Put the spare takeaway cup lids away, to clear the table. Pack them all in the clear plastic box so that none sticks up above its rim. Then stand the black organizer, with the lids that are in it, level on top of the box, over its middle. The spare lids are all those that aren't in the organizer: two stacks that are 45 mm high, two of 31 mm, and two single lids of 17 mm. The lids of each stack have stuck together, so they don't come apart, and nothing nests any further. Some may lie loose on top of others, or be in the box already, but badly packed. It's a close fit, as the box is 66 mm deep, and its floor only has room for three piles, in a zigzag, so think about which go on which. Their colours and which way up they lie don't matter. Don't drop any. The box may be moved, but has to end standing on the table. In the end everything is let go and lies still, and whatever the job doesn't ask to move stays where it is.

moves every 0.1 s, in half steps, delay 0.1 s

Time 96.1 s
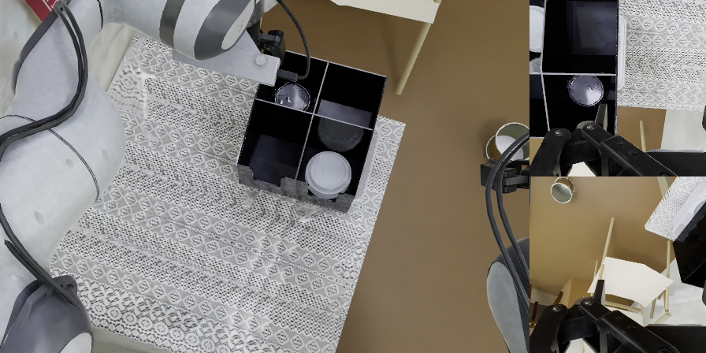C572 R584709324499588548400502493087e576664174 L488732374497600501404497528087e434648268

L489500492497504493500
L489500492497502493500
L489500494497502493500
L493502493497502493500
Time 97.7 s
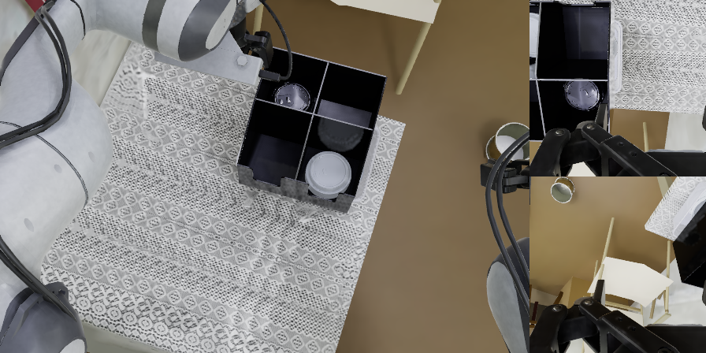C572 R584709324499588548400502493087e576664174 L485731373500600500404500529087e433646265

hold
hold
hold
hold
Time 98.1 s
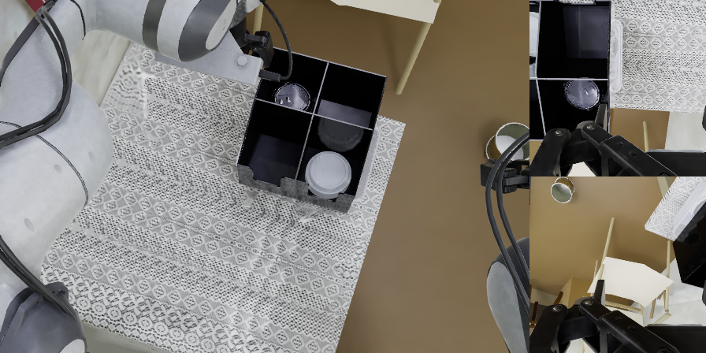C572 R584709324499588548400502493087e576664174 L485731373500600500404500529087e433646265

hold
hold
hold
hold
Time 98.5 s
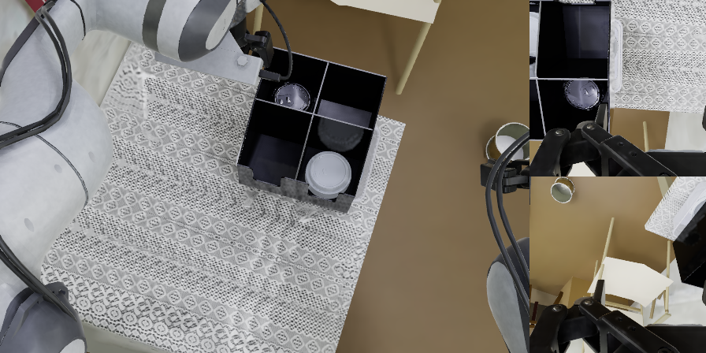C572 R584709324499588548400502493087e576664174 L485731373500600500404500529087e433646265

hold
hold
hold
hold
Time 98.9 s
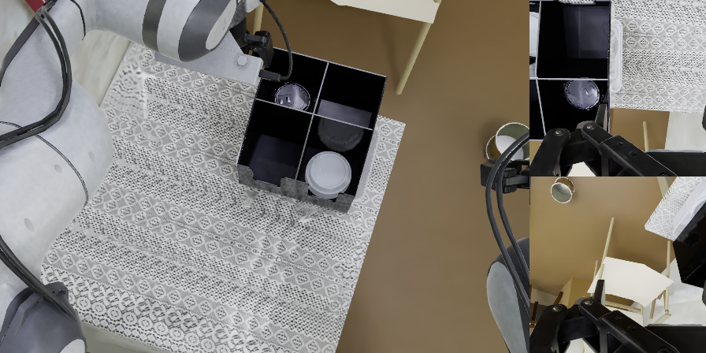C572 R584709324499588548400502493087e576664174 L485731373500600500404500529087e433646265

done
